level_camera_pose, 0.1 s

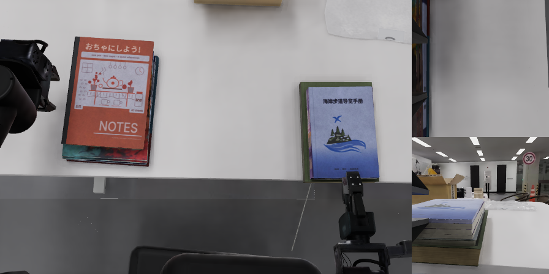R 313 1076 144, -1 17 98, 1 98 -17, 29. L -345 1065 342, 6 100 0, 7 0 100, 59. Camera 1152, 0 98 22, 100 0 0
R578769286499517598501598483029 L414766336506600500507500600059

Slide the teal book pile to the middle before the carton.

R578769286499517598501598483030 L414769336505600500507499600060
